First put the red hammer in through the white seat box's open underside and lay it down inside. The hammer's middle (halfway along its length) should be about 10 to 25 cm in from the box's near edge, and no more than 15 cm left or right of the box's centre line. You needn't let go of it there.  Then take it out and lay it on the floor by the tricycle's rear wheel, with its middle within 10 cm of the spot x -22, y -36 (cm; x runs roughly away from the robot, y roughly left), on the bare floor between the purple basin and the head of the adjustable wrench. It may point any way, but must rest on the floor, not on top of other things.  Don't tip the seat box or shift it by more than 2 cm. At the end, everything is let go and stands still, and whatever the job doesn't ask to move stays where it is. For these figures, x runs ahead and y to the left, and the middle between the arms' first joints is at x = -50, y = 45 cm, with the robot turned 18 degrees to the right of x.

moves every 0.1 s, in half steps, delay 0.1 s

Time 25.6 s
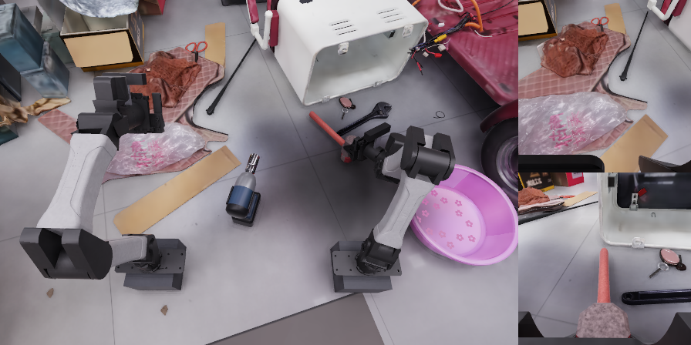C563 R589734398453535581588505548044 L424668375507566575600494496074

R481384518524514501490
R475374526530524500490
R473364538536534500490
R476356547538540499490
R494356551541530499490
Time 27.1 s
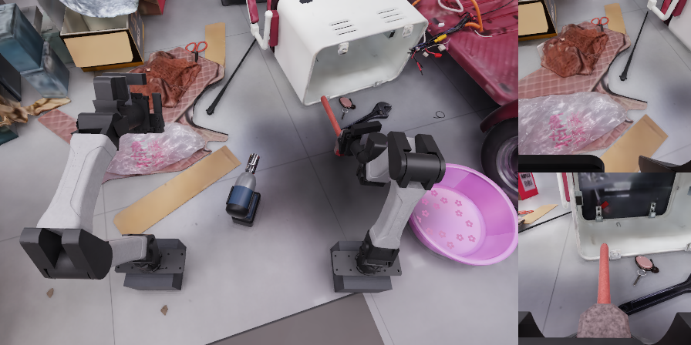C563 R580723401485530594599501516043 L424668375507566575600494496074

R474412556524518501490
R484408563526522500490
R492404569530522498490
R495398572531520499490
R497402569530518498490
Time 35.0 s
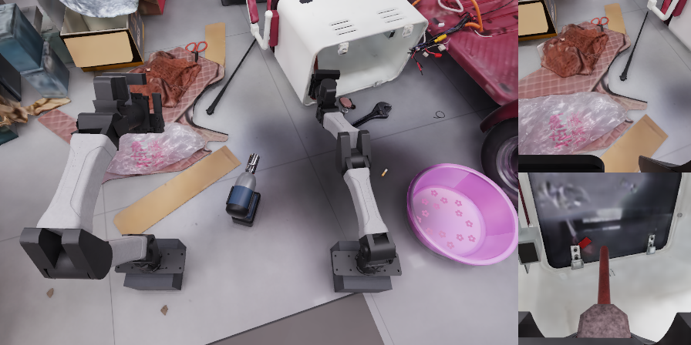C563 R567732477504514599600500496043 L424668375507566575600494496074

R501548488490500500490
R501548488490500500490
R501546488490500500490
R501546488491500498490
R501540488496500499490
R501534488497500500490
R501522488504500501490
R501508486512500501490
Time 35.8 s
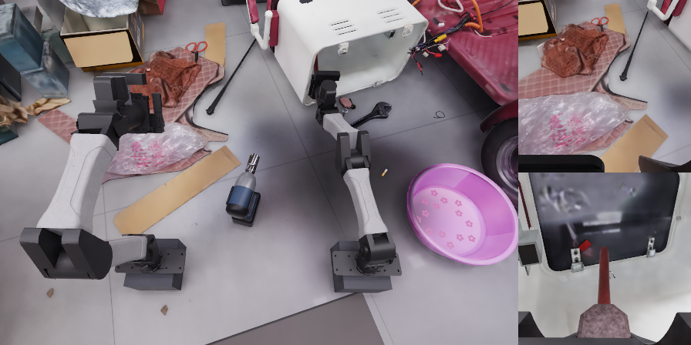C563 R567732477504510599600501496043 L424668375507566575600494496074

R501496486516500502490
R501484488517500501490
R501472488519500502490
R500460487523500503490
R497450485528500504490
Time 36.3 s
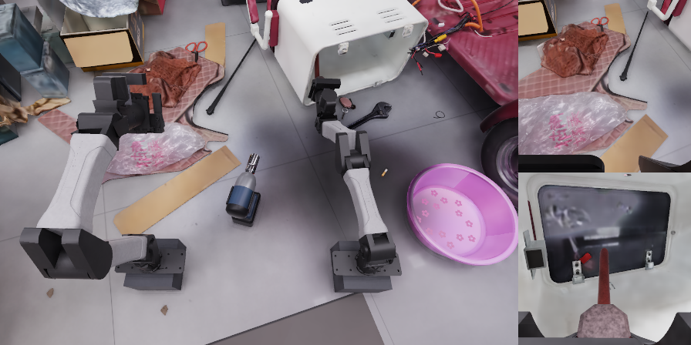C563 R567731475504495600600502496043 L424668375507566575600494496074

R495440484532500505490
R493434479532498505490
R493430477533498503490
R492432474530498503490
R491434473529498505490
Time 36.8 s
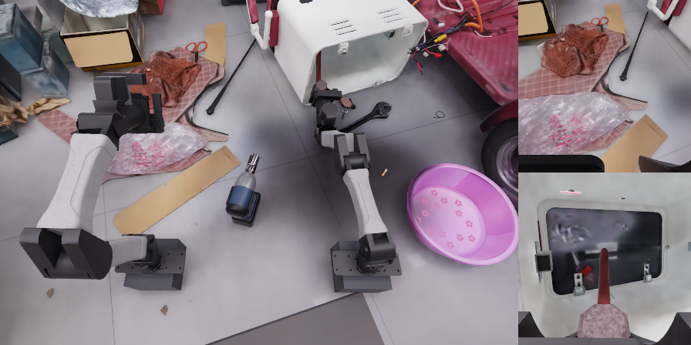C563 R568731470504480598600505497043 L424668375507566575600494496074

R491440473525498504490
R490446474520498503490
R490452474514498501490
R490460474508500499490
R489460469494500495490
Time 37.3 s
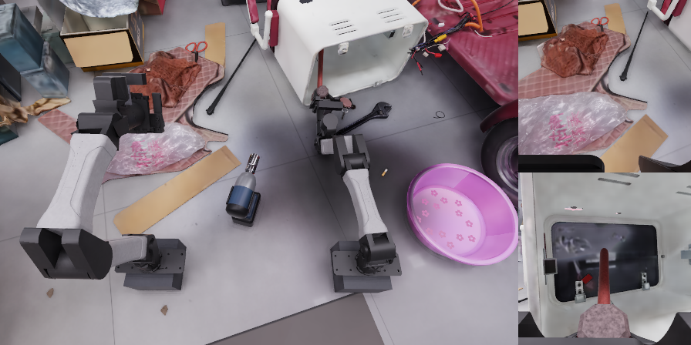C563 R568731463504470595600506498043 L424668375507566575600494496074

R487460465482502491490
R486452456473502489490
R484446449469500491490
R488438437466500494490
R494428429467500497490
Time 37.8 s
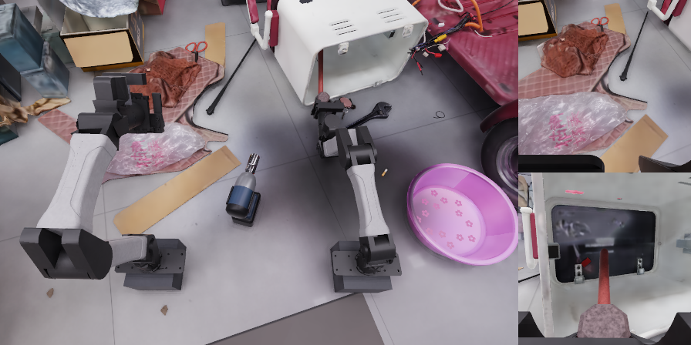C563 R568733454504487599600501496043 L424668375507566575600494496074

R502416423469500501490
R504402422473502502490
R504398442486502505490
R512384449498506506490
R520376445504510505490
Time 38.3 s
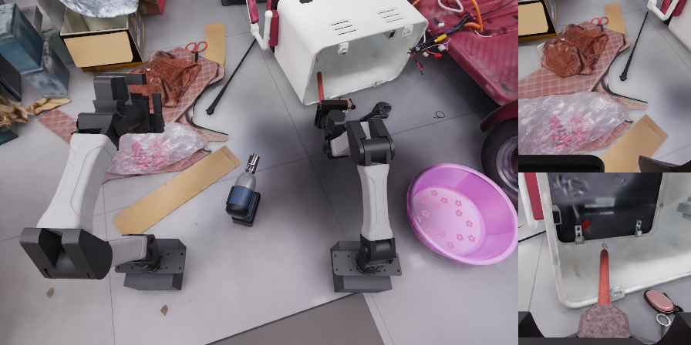C563 R570734438504519598600498496043 L424668375507566575600494496074

R524370446506512505490
R536364447512518504490
R543358447519524505490
R535358471525520504490
R525360497529516502490
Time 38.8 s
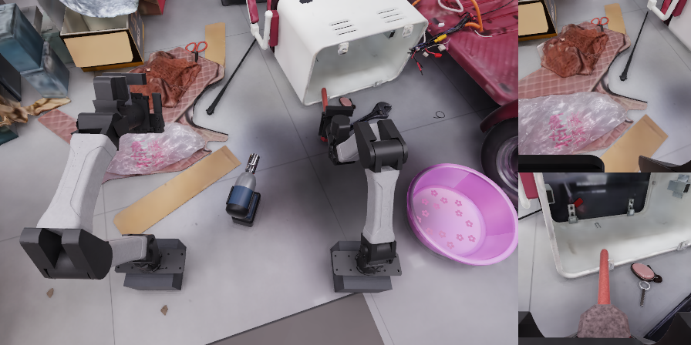C563 R573733423509532594600497492043 L424668375507566575600494496074

R531356493530518503490
R526356495530516503490
R524356501530516503490
R521360516533514503490
R534354496532518502490
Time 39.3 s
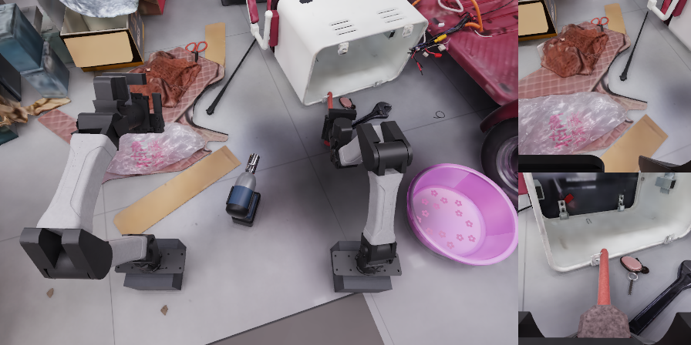C563 R576732418514534593599496487043 L424668375507566575600494496074

R532354497532518502490
R530356503533516503490
R525358517535514504490
R521360519535512504490
R517358521535510504490
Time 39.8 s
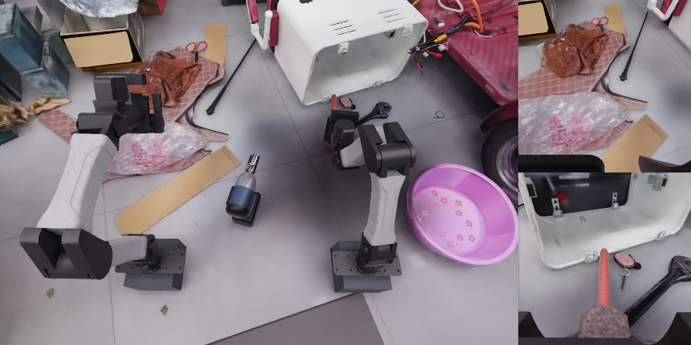C563 R578732415517535592599495484043 L424668375507566575600494496074

R517358521536510503490
R533358500533518503490
R545366482529522502490
R566390473522526502490
R584418474516530499490
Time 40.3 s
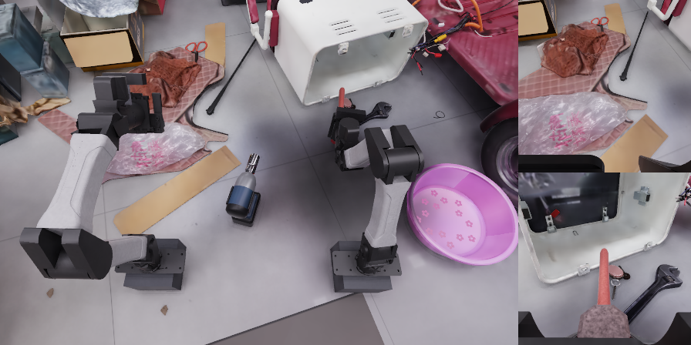C563 R582721413523529593597497477043 L424668375507566575600494496074

R587442476513530500490
R590452479511530499490
R589452483511530499490
R586446491514528498490
R586444493516528499490
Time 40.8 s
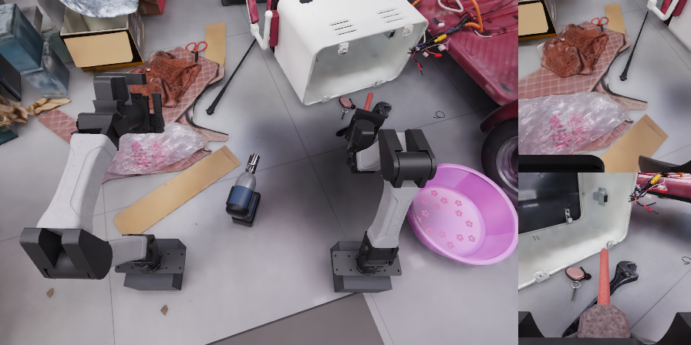C563 R600720407541529586591495458043 L424668375507566575600494496074

R587446492516526499490
R589446493516528499490
R591448494514528498490
R589450496514528495490
R590452499514528495490
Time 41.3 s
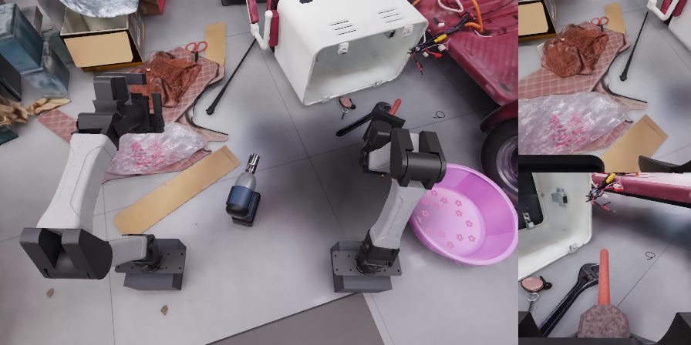C563 R618720403556528578582496442043 L424668375507566575600494496074

R590460504514528495490
R591466510514530495490
R581472517512528497490
R578492517512528497490
R576510516510528497490
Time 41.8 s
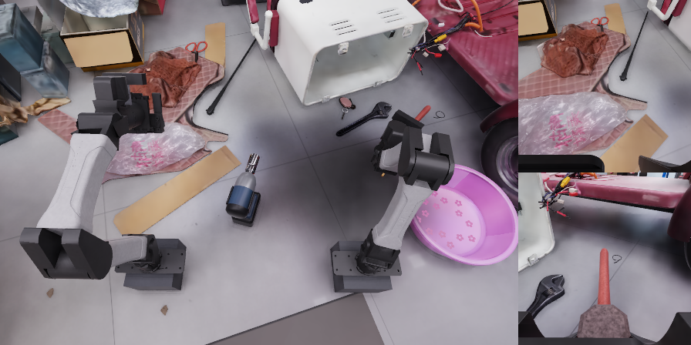C563 R637719399572525565568496427043 L424668375507566575600494496074

R560514514507522498490
R563520511506524499490
R565518510508528496490
R554500519511522496490
R541496519511516496490
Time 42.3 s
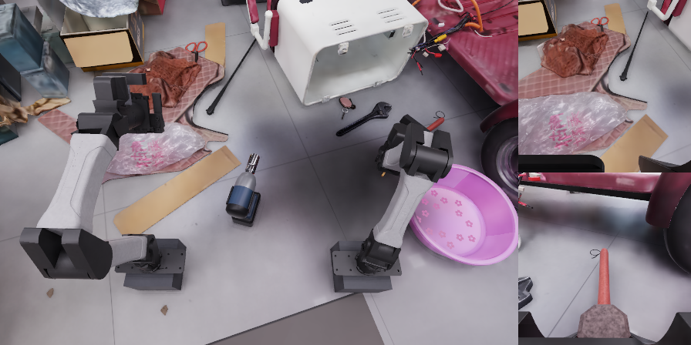C563 R646728397579527555558495419043 L424668375507566575600494496074

R529496518509514495490
R523502523509510495490
R515510519508506496490
R512514517508506496490
R512514514505504496490
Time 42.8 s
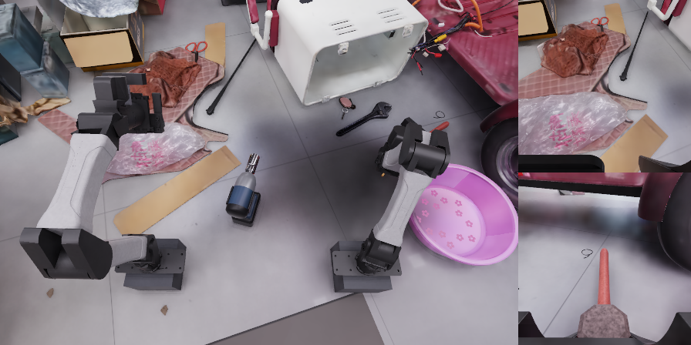C563 R650733398582525552554497416043 L424668375507566575600494496074

R511508516505504496490
R507514513
R507518511
R505524509
R502528507
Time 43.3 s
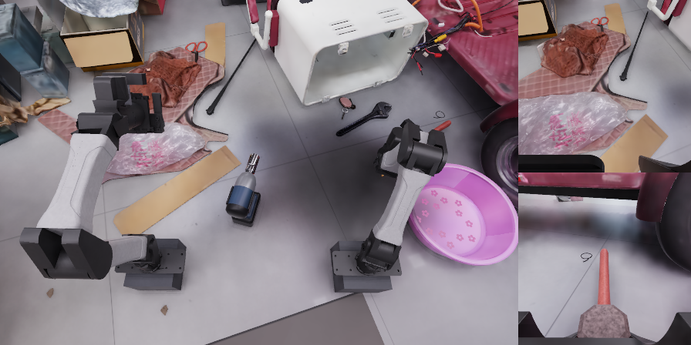C563 R651733399583521551553499415043 L424668375507566575600494496074

R501532506
R500536503493500502490
R499536502493500502490
R497536500492500504490
R497536500492498504490
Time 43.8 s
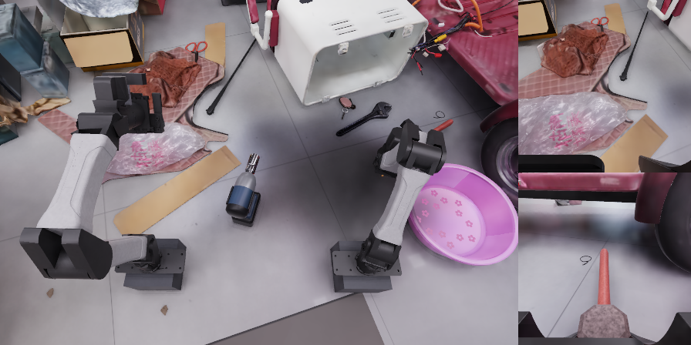C563 R652733400584519551552500414043 L424668375507566575600494496074

R497536500492498504490
R497536500492498504490
R497536500492498504490
R494534498492498504490
R492534494491498505490
R491534493491498505490
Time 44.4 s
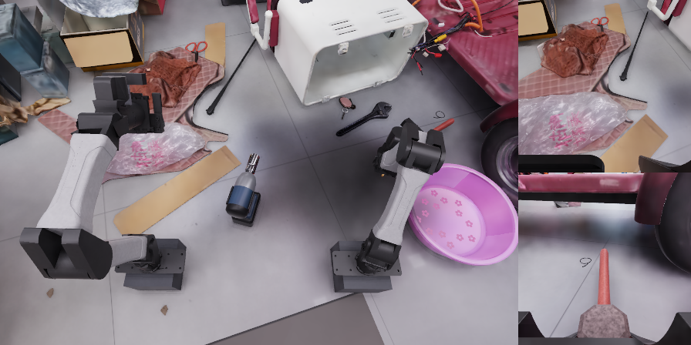C563 R653733401585518550551500414043 L424668375507566575600494496074

R491532493491496505490
R489532491492496504490
R489530491492496504490
R495522494492496504532
R499512494492498504532
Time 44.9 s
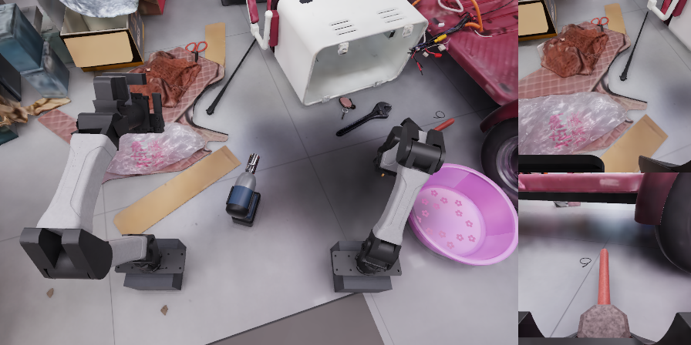C563 R653733401585518550551500414044 L424668375507566575600494496074

R498508493492498504530
R494510485492498504510
R481502475492498504500
R472494468490498503500
R455482457490498503500
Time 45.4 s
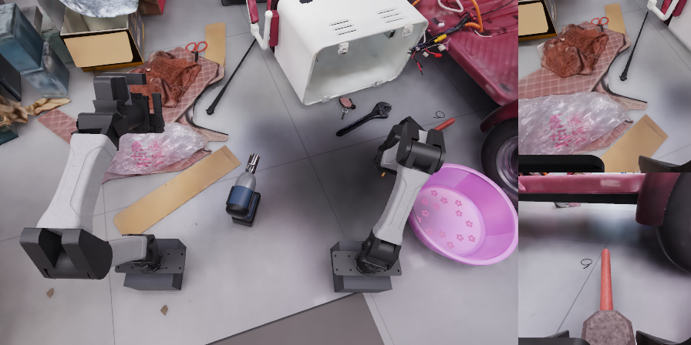C563 R653733402585518550551501414075 L424668375507566575600494496074

R444474452490496503500
R437456454488492506500
R443444453484490511500
R455422457485486513500
R459406465488482516500
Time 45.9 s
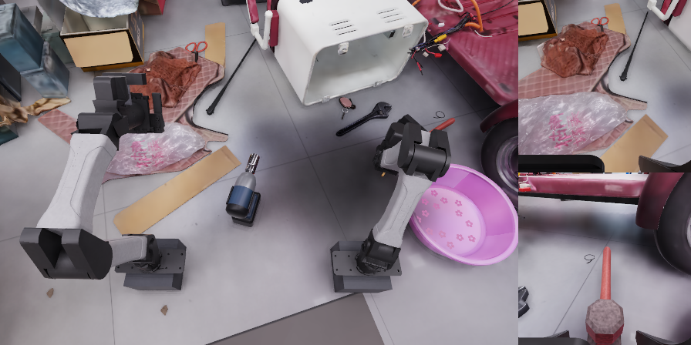C563 R645724396582524552554498416075 L424668375507566575600494496074

R464424475491480515500
R469452478493482512500
R473496479491488508500
R480518477489492507500
R486522476489494504500
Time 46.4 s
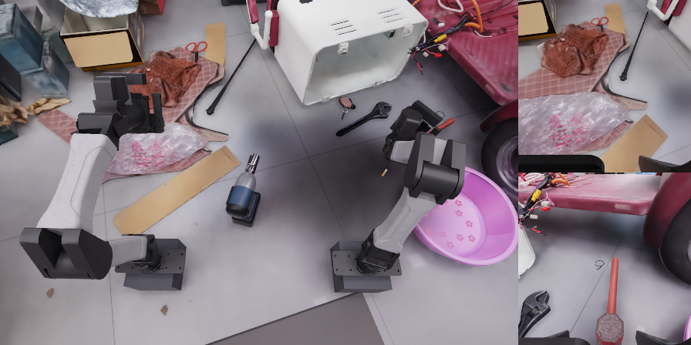C563 R641708396576530558560501420075 L424668375507566575600494496074

R486520476489496504500
R488518476490496503500
R488516476490496503500
R490514477493498502500
R492512484494498501500
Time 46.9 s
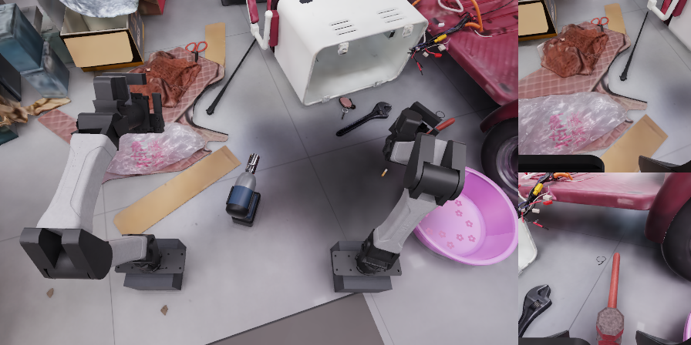C563 R639709394574532558562500421075 L424668375507566575600494496074

R497510490
R499506494
hold
hold
hold
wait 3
